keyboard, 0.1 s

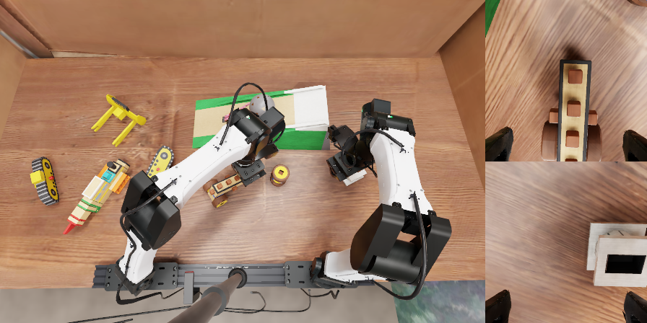R 288 737 234, 0 100 -1, 88 0 47, 70. L -4 739 234, -8 100 -2, 55 3 -84, 72. Camera 850, 0 95 33, 100 0 0

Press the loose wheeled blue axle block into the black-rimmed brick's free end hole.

L> f3
